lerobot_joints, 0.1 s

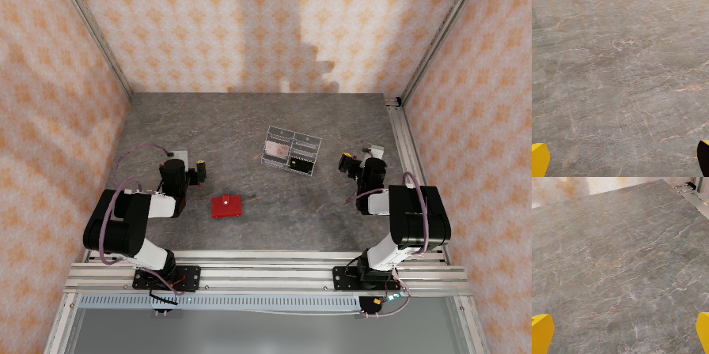R joints -2 92 23 46 5 10, 390 -330 75, 91 -11 -39, -18 -98 -13, 93. L joints -4 87 22 37 -11 -5, 372 289 65, 88 9 -47, 8 -100 -3, 93. Camera -165 1 938, 49 0 -87, 1 -100 0
{"right_j1.pos": -1.5, "right_j2.pos": 91.8, "right_j3.pos": 22.7, "right_j4.pos": 45.9, "right_j5.pos": 5.3, "right_j6.pos": 10.3, "right_grip.pos": 100, "left_j1.pos": -3.9, "left_j2.pos": 86.8, "left_j3.pos": 21.6, "left_j4.pos": 37.3, "left_j5.pos": -11.4, "left_j6.pos": -5.0, "left_grip.pos": 100}

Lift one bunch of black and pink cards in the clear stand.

{"right_j1.pos": -2.1, "right_j2.pos": 88.5, "right_j3.pos": 23.8, "right_j4.pos": 41.2, "right_j5.pos": 1.8, "right_j6.pos": 7.8, "right_grip.pos": 65, "left_j1.pos": -3.9, "left_j2.pos": 86.8, "left_j3.pos": 21.6, "left_j4.pos": 37.3, "left_j5.pos": -11.4, "left_j6.pos": -5.0, "left_grip.pos": 100}
